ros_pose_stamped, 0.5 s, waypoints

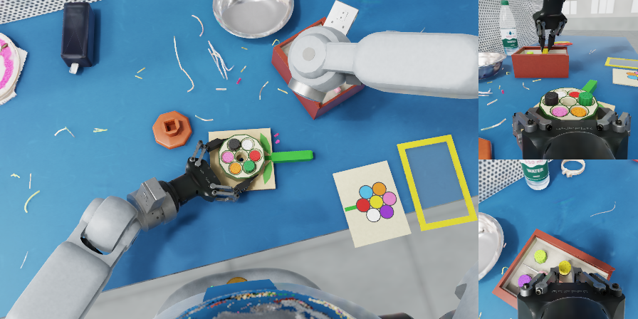R 527 -246 68, 40 -29 -87, -58 -81 0, 20. L 359 -45 21, 41 -85 -33, -90 -44 0, 90. Camera 80 2 1021, 27 -4 -96, -13 -99 0
right_pose: {position: {x: 0.5270, y: -0.2461, z: 0.0676}, orientation: {x: 0.920, y: -0.296, z: 0.244, w: 0.081}}
right_gripper: {position: 0.0201}
left_pose: {position: {x: 0.3586, y: -0.0452, z: 0.0212}, orientation: {x: 0.691, y: -0.432, z: 0.491, w: 0.307}}
left_gripper: {position: 0.0900}

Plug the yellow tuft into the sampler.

right_pose: {position: {x: 0.4987, y: -0.2094, z: 0.1367}, orientation: {x: 0.948, y: -0.182, z: 0.258, w: 0.050}}
right_gripper: {position: 0.0000}
left_pose: {position: {x: 0.3585, y: -0.0441, z: 0.0193}, orientation: {x: 0.693, y: -0.432, z: 0.488, w: 0.306}}
left_gripper: {position: 0.0494}
